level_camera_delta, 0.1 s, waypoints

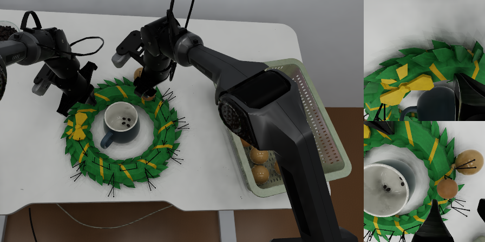R 15 740 433, -9 99 8, 54 -2 84, 58. L -138 805 409, 32 95 3, 43 -17 89, 0. Camera 850, 11 90 41, 99 -12 0

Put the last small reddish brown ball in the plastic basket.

R492545503500501500501 L497511495499499501501
